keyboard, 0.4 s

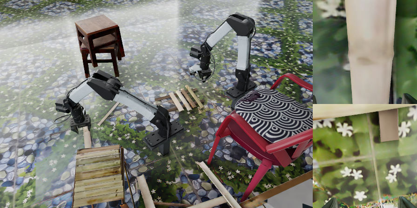R 299 925 1197, 1 100 0, -24 1 97, 45. L -427 1001 821, 0 100 -1, 96 0 28, 62. Camera 1049, -1 70 72, 100 1 0

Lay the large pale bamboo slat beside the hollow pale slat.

L> f17 x4
